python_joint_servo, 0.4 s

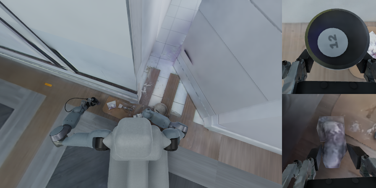R joints -50 60 -35 93 -18 -28 -46, 210 46 71, -8 47 -88, 98 18 0, 52. L joints 60 -14 17 -71 -65 0 21, 423 533 161, 58 -21 -78, -34 -94 0, 63. Camera 37 -33 1549, 32 0 -95, 0 -100 -1
right.servo_j([-0.878, 1.043, -0.612, 1.627, -0.311, -0.490, -0.805])
right.gripper.move(0.052)
left.servo_j([1.045, -0.236, 0.303, -1.242, -1.131, 0.001, 0.365])
left.gripper.move(0.063)

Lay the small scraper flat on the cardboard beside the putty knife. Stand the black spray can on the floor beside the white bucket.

right.servo_j([-0.861, 1.205, -0.592, 1.527, -0.353, -0.576, -0.800])
right.gripper.move(0.011)
left.servo_j([1.087, -0.193, 0.314, -1.451, -1.143, 0.026, 0.228])
left.gripper.move(0.023)
